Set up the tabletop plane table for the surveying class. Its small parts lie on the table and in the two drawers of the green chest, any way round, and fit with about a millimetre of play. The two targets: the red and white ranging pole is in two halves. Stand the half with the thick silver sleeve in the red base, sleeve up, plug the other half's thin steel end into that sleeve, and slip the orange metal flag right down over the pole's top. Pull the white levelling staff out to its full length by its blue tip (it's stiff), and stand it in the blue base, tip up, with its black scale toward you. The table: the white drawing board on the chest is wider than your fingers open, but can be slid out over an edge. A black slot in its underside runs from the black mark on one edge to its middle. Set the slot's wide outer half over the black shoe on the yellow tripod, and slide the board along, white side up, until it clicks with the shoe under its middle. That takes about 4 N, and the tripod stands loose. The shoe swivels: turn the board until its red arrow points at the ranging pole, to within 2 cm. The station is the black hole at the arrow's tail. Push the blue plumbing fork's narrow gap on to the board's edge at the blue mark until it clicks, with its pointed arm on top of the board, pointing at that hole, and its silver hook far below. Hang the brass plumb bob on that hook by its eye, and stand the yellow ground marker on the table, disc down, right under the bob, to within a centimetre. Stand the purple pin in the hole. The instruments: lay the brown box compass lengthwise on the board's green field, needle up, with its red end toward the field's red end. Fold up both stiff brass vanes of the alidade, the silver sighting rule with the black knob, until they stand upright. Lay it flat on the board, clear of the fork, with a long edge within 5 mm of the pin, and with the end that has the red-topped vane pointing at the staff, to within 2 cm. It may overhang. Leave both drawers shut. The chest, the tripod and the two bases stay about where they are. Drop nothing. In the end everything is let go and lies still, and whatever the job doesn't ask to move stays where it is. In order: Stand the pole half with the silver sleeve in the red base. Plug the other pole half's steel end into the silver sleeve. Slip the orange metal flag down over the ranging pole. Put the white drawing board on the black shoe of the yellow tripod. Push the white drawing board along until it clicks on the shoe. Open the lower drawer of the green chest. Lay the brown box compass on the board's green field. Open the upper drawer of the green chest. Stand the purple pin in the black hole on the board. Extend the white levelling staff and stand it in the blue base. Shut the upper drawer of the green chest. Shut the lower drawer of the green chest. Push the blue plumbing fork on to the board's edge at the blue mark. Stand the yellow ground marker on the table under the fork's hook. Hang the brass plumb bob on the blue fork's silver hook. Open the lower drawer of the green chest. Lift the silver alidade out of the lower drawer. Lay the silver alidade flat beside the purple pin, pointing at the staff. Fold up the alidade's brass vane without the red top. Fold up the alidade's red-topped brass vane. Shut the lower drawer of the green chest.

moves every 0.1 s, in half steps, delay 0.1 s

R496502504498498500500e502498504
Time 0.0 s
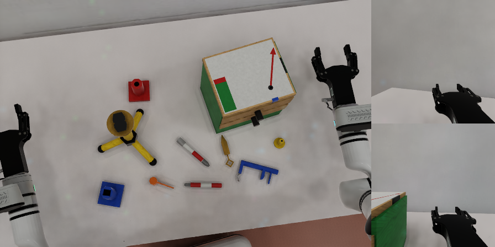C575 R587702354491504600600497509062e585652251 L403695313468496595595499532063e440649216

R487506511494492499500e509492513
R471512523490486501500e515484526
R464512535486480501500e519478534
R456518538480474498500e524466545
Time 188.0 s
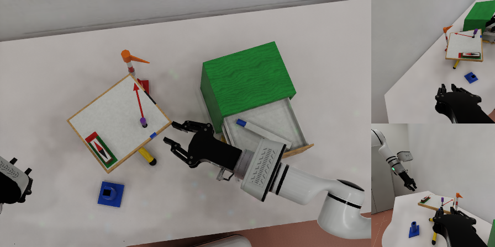C575 R496680297413526542544501590028e613640241 L425678279496585552576536446025e397576205

R550512507486500464500
R548510507486500464500
R549510509486500464500
R549508509486498464500
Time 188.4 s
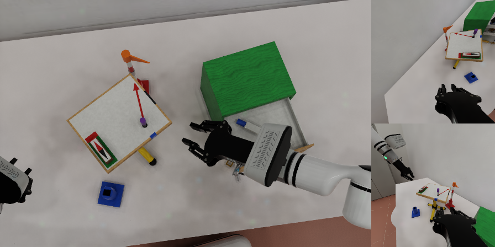C575 R506683298423551538545501589028e619626253 L425678279496585552576536446025e397576205

R549510509486498464500
R551510511486498464500
R551510511486498464500
R551506515488498465500
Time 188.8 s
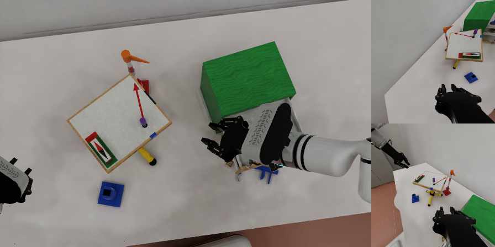C575 R516687298439574529544502590028e617608268 L425678279496585552576536446025e397576205

R551506515488500465500
R550506517486500464500
R549506515486500464500
R546504519485502466500
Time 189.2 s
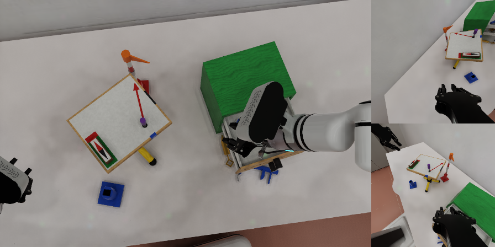C575 R527690300460590519544501590028e608591278 L425678279496585552576536446025e397576205

R545508513485500466500
R541510508485502470500
R524506500490500481500
R522506498492500483500
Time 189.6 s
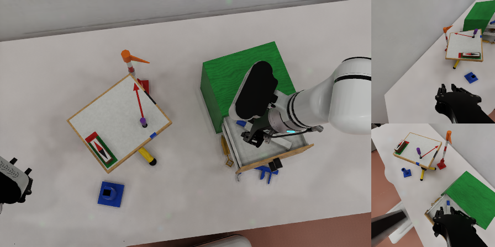C575 R536692302479597511545500589028e599585282 L425678279496585552576536446025e397576205

R524508498490500483500
R522506500490500483500
R516506498493500487500
R508504497495500491500
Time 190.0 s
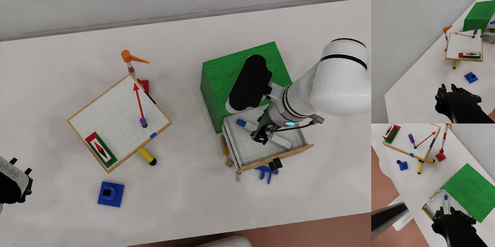C575 R540693303490599505545500590028e594585285 L425678279496585552576536446025e397576205

R510504497495500491500
R512504499495500491500
R514504497495500491500
R514504497495500489500
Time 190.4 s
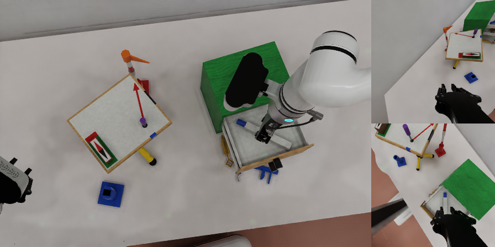C575 R543694303497600502545500589028e591586286 L425678279496585552576536446025e397576205

R508504497497500494500
hold
hold
hold
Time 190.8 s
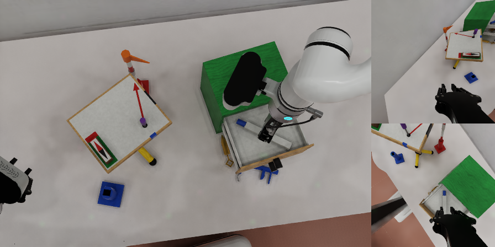C575 R544694302499600501545500589028e589587286 L425678279496585552576536446025e397576205

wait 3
R500510500
R498520500
R498526502
R496526502
R498522502
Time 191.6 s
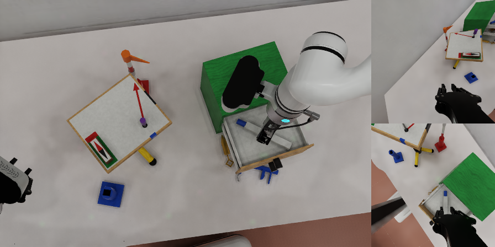C575 R544699302500600500545500589028e589589287 L425678279496585552576536446025e397576205

R498514500
R498512502
R498514502
R498514502
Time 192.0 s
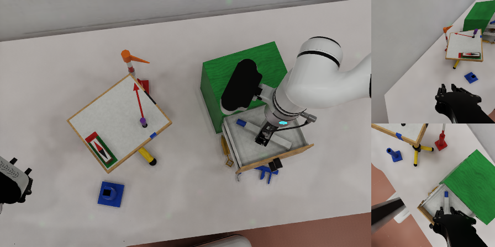C575 R544702302499600500545500590028e588591287 L425678279496585552576536446025e397576205

R500510502
R500510502
R500512502
R498506500
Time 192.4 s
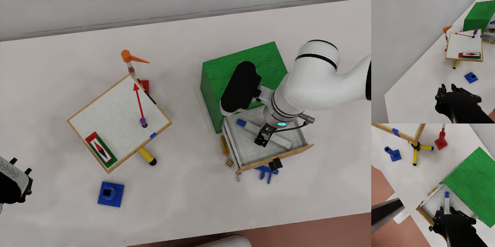C575 R544704302500600500545500589028e588592287 L425678279496585552576536446025e397576205

R498502502
hold
hold
R500500502500500498471
R500500502500500498471
